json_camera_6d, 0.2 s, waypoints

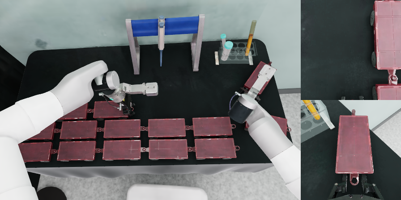R 423 -30 907, 49 -24 84, 78 55 -30, 31. L -79 36 914, 30 38 88, 2 92 -40, 30. Camera 886, -7 -40 -92
{"right": {"position": [0.423, -0.030, 0.907], "rotation": [0.392, -0.799, -0.456, 0.778, 0.552, -0.299], "gripper": 0.031}, "left": {"position": [-0.079, 0.036, 0.914], "rotation": [0.955, -0.135, -0.265, 0.019, 0.917, -0.399], "gripper": 0.030}}

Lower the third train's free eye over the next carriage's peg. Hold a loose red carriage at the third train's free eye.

{"right": {"position": [0.423, -0.029, 0.908], "rotation": [0.388, -0.801, -0.455, 0.780, 0.549, -0.301], "gripper": 0.032}, "left": {"position": [-0.080, 0.037, 0.916], "rotation": [0.955, -0.129, -0.267, 0.013, 0.918, -0.397], "gripper": 0.031}}
